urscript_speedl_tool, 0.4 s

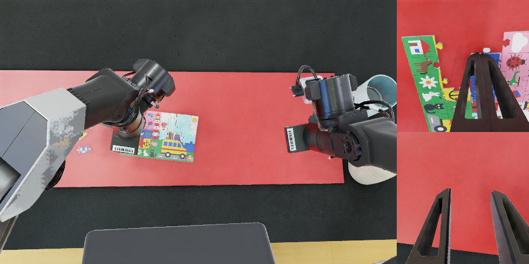R 266 769 155, -4 97 24, 98 -1 20, 30. L -68 832 161, 0 100 0, 14 0 99, 1. Camera 852, 8 98 19, 100 -8 0

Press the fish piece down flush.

speedl(in_tool([0.000, 0.000, 0.000, 0.00, 0.00, 0.00]), a=5) # right
rq_move(176) # right
speedl(in_tool([0.005, 0.025, -0.062, -0.13, -0.07, 0.08]), a=5) # left
rq_move(250) # left
